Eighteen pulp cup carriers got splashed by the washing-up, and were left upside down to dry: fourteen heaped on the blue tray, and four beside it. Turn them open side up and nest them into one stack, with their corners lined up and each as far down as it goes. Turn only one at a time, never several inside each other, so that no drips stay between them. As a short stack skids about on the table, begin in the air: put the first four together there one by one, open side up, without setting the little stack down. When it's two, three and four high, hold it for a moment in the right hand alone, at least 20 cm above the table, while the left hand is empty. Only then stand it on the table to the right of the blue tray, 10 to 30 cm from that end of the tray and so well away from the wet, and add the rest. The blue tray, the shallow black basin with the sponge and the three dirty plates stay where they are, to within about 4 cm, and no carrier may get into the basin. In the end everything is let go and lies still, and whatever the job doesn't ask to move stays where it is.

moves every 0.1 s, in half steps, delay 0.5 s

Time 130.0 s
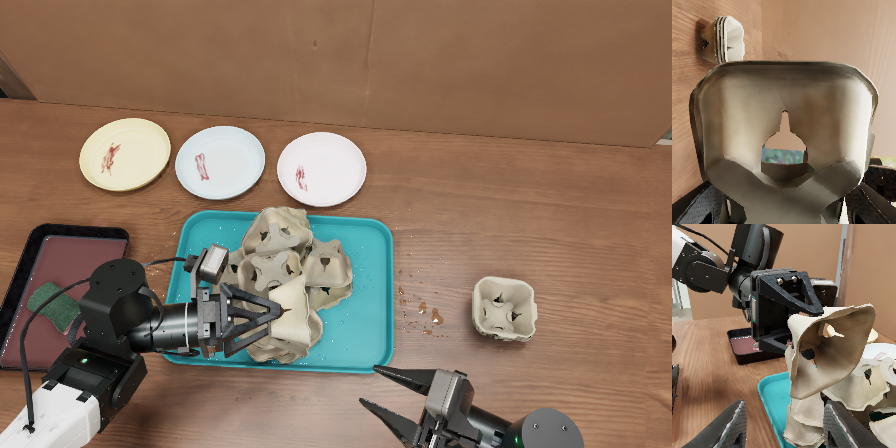C562 R512648273408507538538498593038 L486650292598513511513401499058

R489532507492498497500 L511498487497506494490
R495532507490500497500 L507496489
R498526504494502499500 L503496494
R500522504494502499500 L500494498
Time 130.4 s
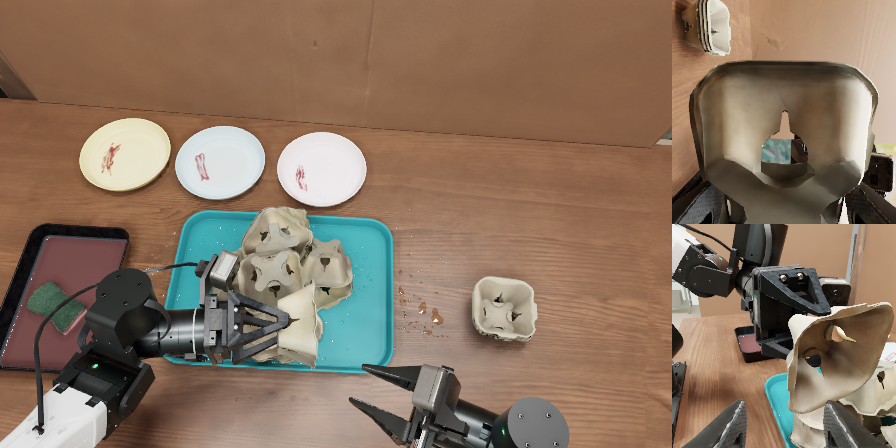C562 R509649273407508535535498594038 L488649289599509507509400498058

R500524504494502499500 L498494498
R500522504494502499500 L500494498
R500522504494502499500 L498494498
R500518502 L498494498
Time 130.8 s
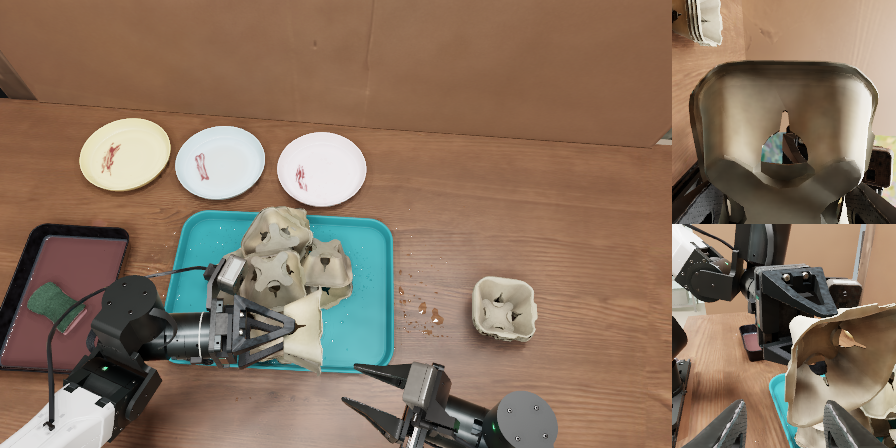C562 R507651274406509533533500594038 L490649288600507504507400499058

R500512502 L500494498
R500506500 L500494498
L498494500
L500494500
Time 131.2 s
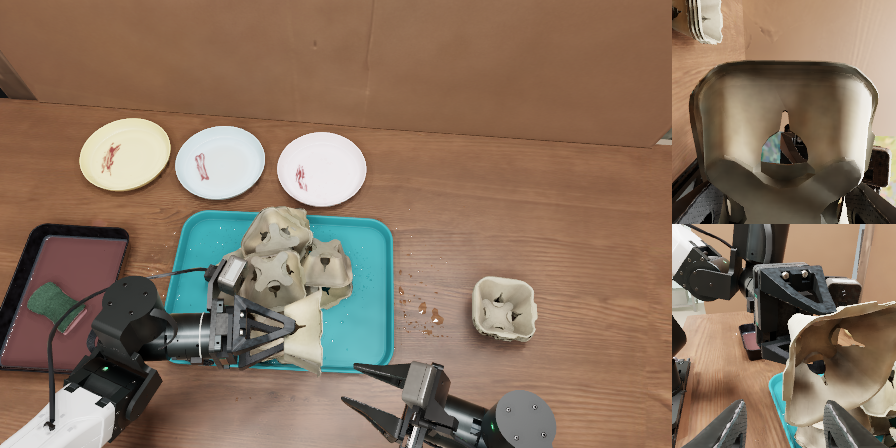C562 R507652274406510533534501594038 L490649287600507504507400500058

hold
hold
hold
hold
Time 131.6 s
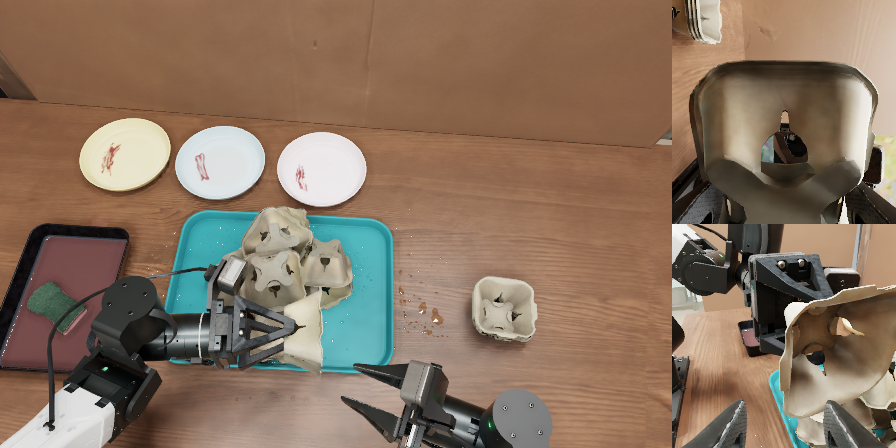C562 R507653274406510534534502594038 L490649287600507504507400499058

R477506508500500502500
R456510518500500504500
R454512526494504505500
R465514533488510505500
R477506530492512503500
R482502526492512503500
R492496519496510502500
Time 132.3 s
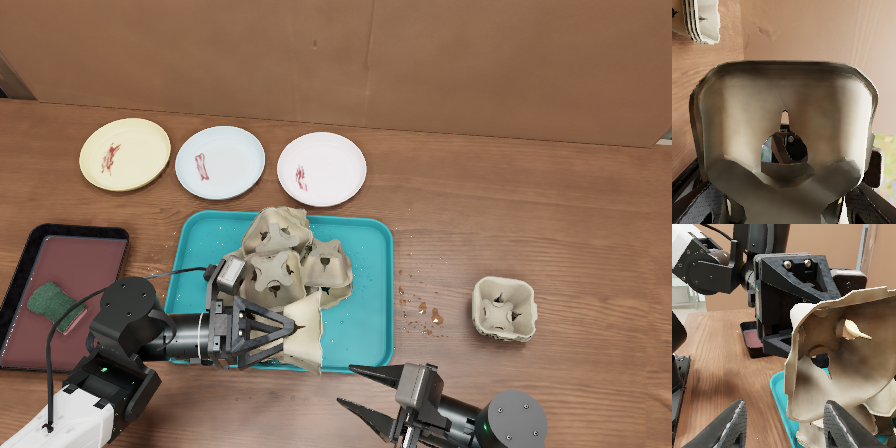C562 R503653274405508530530497595038 L490649287600506504507400499058

R499492514498508504500
R503488510498506504500
R501490506
R500492504498502502462
